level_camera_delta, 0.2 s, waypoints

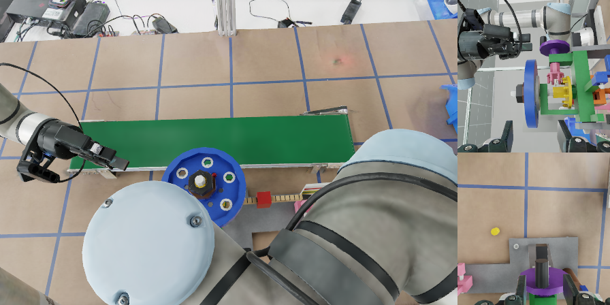R -57 487 24, 0 100 0, -100 0 -7, 40. L -243 518 219, 92 -10 -38, 11 99 1, 48. Camera 807, -4 91 41, 100 5 0

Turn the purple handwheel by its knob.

R501530500500500500501 L500500500500500500499
